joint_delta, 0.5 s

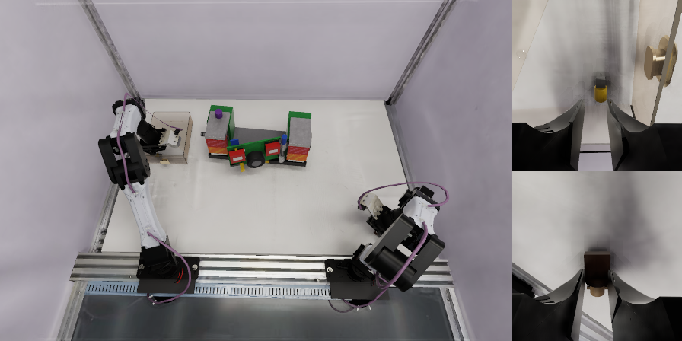R joints -42 71 34 -54 -13 -96, 125 -412 21, 15 19 -97, 81 -59 1, 25. L joints 16 136 117 -74 13 111, 440 429 32, 0 -23 -97, -100 7 -2, 25. Camera -173 12 956, 50 1 -87, 2 -100 -1

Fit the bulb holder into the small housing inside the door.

R500500500500500500475 L500498468527499498501
